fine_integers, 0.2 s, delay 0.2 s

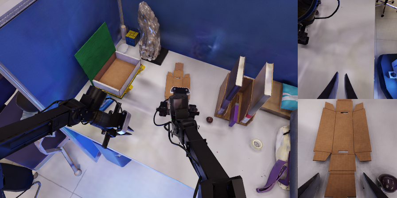R 580 -95 25, 72 9 -69, 13 -99 0, 70. L 400 57 78, 6 -79 -60, -99 0 -11, 13. Camera 166 -77 747, 50 13 -86, 24 -97 0
58032,-9493,2518,-28348,-1790,-12231,6979,40030,5701,7831,16494,-17479,9311,1288

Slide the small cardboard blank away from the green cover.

58032,-9493,2518,-28374,-1807,-12211,2760,40030,5701,7829,16509,-17473,9319,1426
